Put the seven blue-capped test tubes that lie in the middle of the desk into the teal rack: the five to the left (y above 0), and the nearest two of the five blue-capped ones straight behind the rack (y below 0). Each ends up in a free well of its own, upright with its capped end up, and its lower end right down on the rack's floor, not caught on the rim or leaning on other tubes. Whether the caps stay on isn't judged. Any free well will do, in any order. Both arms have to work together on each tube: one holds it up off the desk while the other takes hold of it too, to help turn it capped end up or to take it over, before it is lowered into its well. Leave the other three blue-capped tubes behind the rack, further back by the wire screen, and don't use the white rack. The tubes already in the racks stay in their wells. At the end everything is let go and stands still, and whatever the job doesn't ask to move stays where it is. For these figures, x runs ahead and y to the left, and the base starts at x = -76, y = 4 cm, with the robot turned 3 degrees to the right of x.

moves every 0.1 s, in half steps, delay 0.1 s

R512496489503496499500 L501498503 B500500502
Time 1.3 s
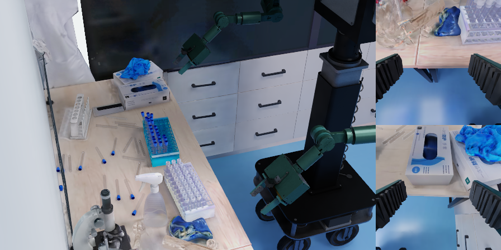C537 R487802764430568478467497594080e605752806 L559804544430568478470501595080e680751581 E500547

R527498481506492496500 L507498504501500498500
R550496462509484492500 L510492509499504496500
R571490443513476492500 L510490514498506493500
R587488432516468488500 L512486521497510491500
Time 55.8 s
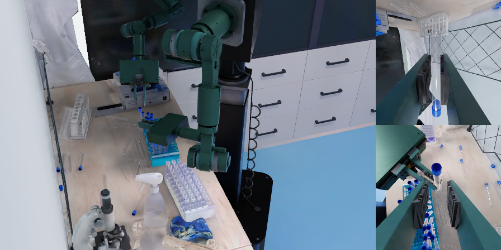C537 R454772643502577436400499497023e487720752 L454788636416517551448500415011e508745535 E512565

R506522480498500498500 L500500500500500500504
R507532472
R505526476 L500500500500500500490
R502518480
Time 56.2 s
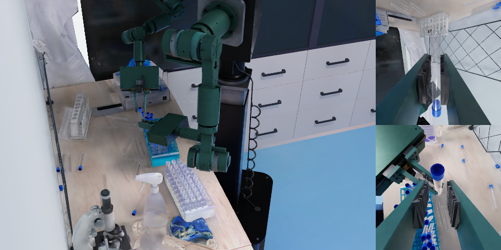C537 R454777639502576435400500497023e489720748 L454788636416517551448500415011e508745535 E512565

R500510490 L500498500500500500504
hold
L500500500500500500490
hold
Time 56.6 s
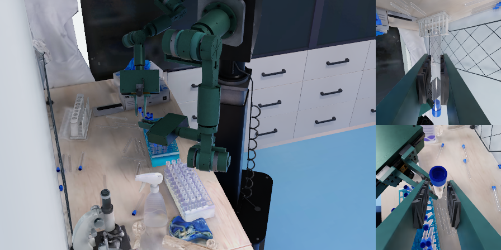C537 R455779637503576435400501497023e489720745 L454788636416517551448500415011e508745535 E512565

R500498500500500498484 L500500500500500500504
R500500500500500498484
R500500500500500500493 L500500500500500500490
hold
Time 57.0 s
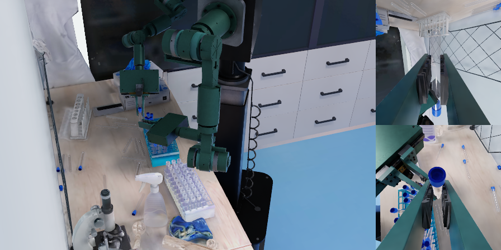C537 R454779637502576435400500496011e489720745 L454788637416517552448501415010e508745535 E512565

L500500500498500500504
hold
L500500500500500500490
hold
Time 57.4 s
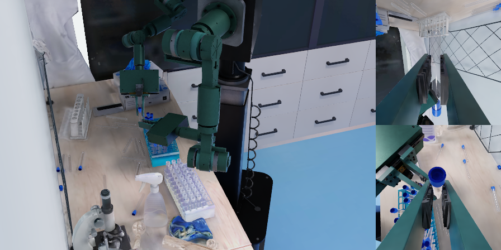C537 R454779637502576435400500496011e489720745 L454788637416518551448501415011e508745535 E512565

L500498500500500500504
hold
L504500498500500500537
L506498496500500500537
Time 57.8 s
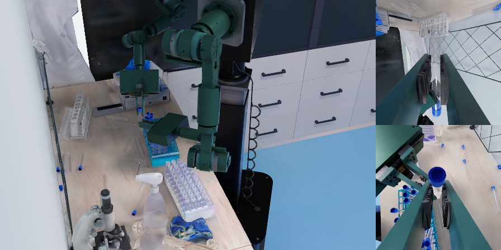C537 R454779637503576435400501497011e489720745 L454788637416517552448500415015e508745535 E512565

L531494475510498486528
L555492457517496472517
R502500502 L521508446527490453505
R504498504 L479524438535484439500
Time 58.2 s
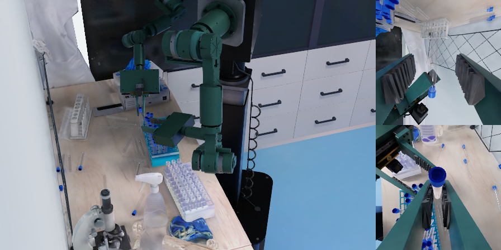C537 R455779637503576435400501497011e489720746 L461787631418525551451514414048e511742528 E512565

R510500512 L457526449535480437500
R514500520500498500490 L451526461535476437500
R521502530500494500490e493508540 L451526465533472437500
R527502537500494502490e495510548 L453524469531468437500
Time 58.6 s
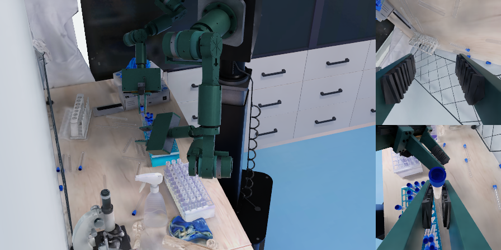C537 R457779640504576435400501495011e489722750 L452793620428550548481553417048e507736517 E512565

R533504547502494502490 L455522471529464437500
R539504553502492500490 L455522471525462439500
R541502557502490500490 L455520473523458442500
R541502557502490500490 L455520473521454442500
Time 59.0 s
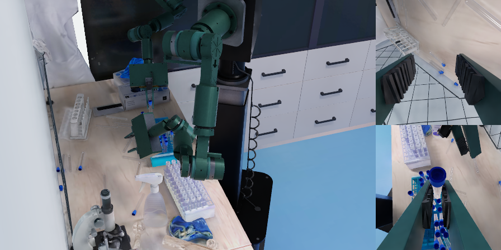C537 R465779649507576436401500489011e489725761 L443798614444571543531566431048e501735514 E512565

R539508555502490502490 L457524473517450442500
R539514555502490502490 L455524473513448446500
R529538539502490500490 L455526475509446448500
R516558524502490500490 L455530475507444448500
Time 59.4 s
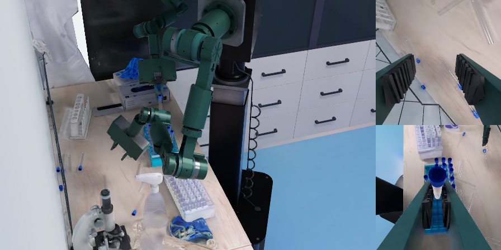C537 R473781661511577437402499482011e491728772 L433804607464587533577548458048e489736518 E512565

R508558512 L455536475503442450500
R502552502500498500490e524520488 L455540475499442452500
R502542498e522518486 L462546483495444458500
R502534498 L470554487493448464500
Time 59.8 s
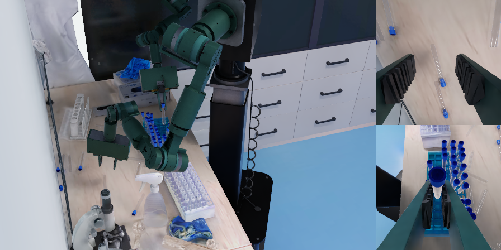C537 R475793663514578439403499477011e495732772 L423813600486597521599515497048e477739528 E512565

R500522500 L484544494496466478500
R502512500 L496532502498484490500
R500506500 L500516502500492496500
hold
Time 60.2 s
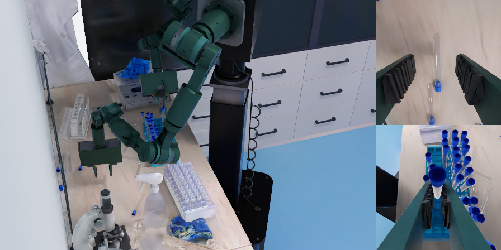C537 R475798663513578439403499478011e497733771 L420822598496599516599501517048e472741537 E512565

hold
hold
hold
hold
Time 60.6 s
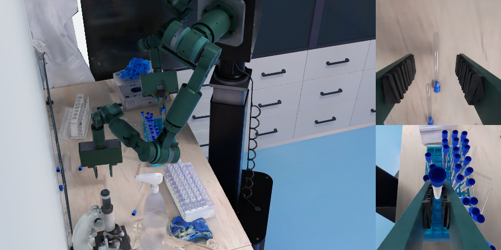C537 R475798663513578439403499478011e497733771 L420822598496599516598501518048e472741537 E512565

hold
R500500500500500500504
hold
R500500500500498500490
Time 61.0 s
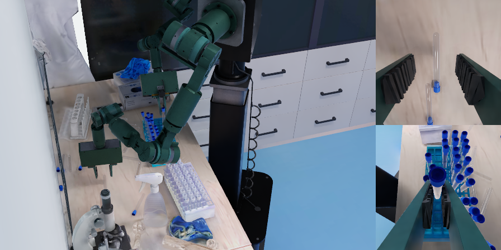C537 R475798663513578439403499478011e497733771 L420822598496599516598501519048e472741537 E512565

hold
R500498500500500500504
hold
R500500500500500500490
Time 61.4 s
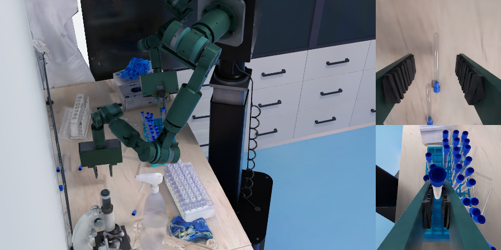C537 R475798663514578439403499477011e498733771 L420822598496599516598501519048e472741537 E512565

R500504500 L498504502500500500477
R500510498 L500508502500500500477
R500520498500498502490 L500516502500500500486
R500528500 L500524504
